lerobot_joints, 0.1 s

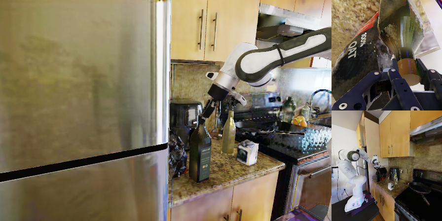R joints 48 -32 -21 -144 2 139 -33, 429 239 308, 25 35 -90, -82 57 -1, 32. Camera -168 653 507, 90 -37 -22, -38 -93 1
{"j1.pos": 47.6, "j2.pos": -31.7, "j3.pos": -21.1, "j4.pos": -143.8, "j5.pos": 2.1, "j6.pos": 138.8, "j7.pos": -32.9, "grip.pos": 37}

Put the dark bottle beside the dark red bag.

{"j1.pos": 52.1, "j2.pos": -25.9, "j3.pos": -23.7, "j4.pos": -139.3, "j5.pos": 6.0, "j6.pos": 139.8, "j7.pos": -37.8, "grip.pos": 0}
